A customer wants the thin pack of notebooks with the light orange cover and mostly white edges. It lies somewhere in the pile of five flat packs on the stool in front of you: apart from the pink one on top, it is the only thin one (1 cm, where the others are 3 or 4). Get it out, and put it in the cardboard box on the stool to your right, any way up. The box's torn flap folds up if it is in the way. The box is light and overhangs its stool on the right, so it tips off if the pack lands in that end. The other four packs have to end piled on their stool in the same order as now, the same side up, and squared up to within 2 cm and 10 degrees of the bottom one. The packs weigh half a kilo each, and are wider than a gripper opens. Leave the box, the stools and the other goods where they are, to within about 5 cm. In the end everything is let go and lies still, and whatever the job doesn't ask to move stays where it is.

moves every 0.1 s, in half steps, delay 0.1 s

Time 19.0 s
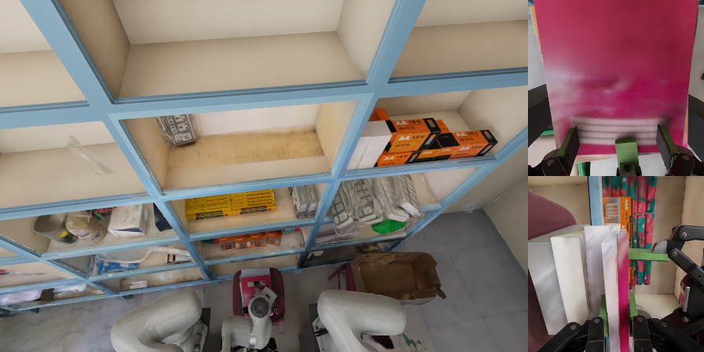C556 R499864301476505597499400505023e559753207 L497864304498599514599500515088e470727210

R504506500 L505520518
R504506500 L505520518
R504506500 L505520518
R504506500 L505520518
R504506500 L505520518
R504506500 L505520518
R504506500 L505520518
R504506500 L505520518
R504506500 L505520518
R504506500 L505520518
R504506500 L505520518
R504506500 L505520518
R504502500496502498515 L505510518
R504498500496502498515 L505498518
R509498486496502498515 L505488518
R512496471498502498509 L505478518
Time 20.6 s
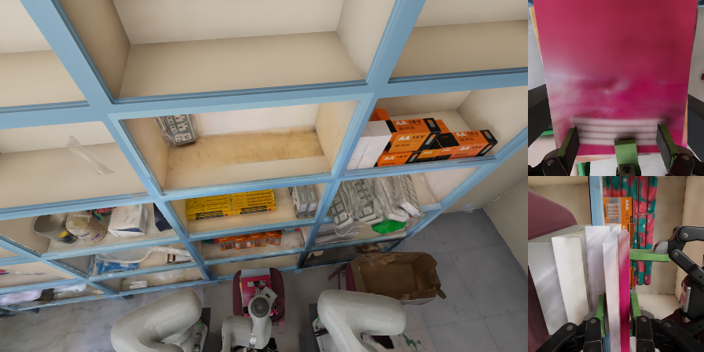C556 R499865302476506597499400506038e559753207 L498864304498599514599499515088e470727210

R516494455 L502480496
R517492441 L495486474
R518488435 L493490452498504504500
R516486433 L491490435
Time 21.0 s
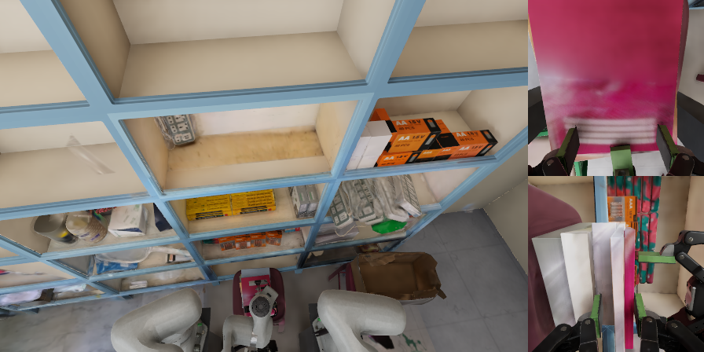C556 R501866297476508597498400507038e559752206 L500863304500599514599498514088e469726209

R513488447502502502488 L490490431
R510490462502502502488 L487488437
R507490476504502500488 L485488449
R509492484 L484494465
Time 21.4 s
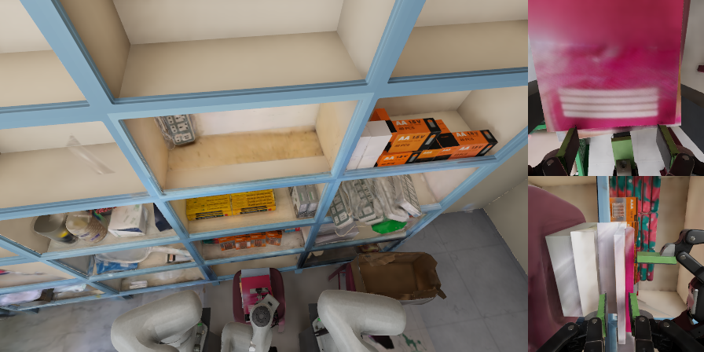C556 R501866292476509597498400508026e559750206 L500863294500599514599498513088e464724206

R509494484 L483500481502498506500
R507494484 L484500491502498506500
R507494484 L488504495
R505494486 L492508496
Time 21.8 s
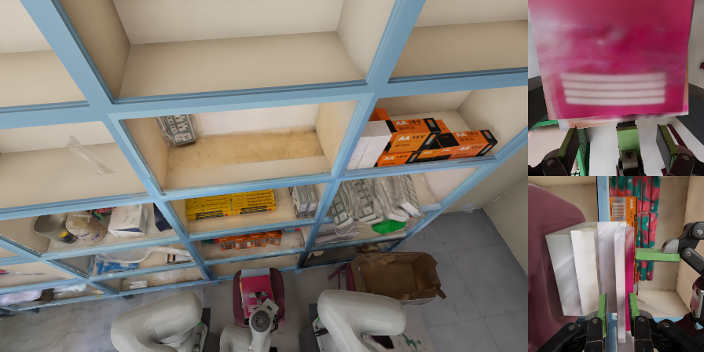C556 R502866292476508597498400508026e559750206 L499864292499599514599499513088e463723205

R507494486 L494510496
R507494486e518504497 L496514498
R505496488e518504497 L496516500
R505496490 L498514504
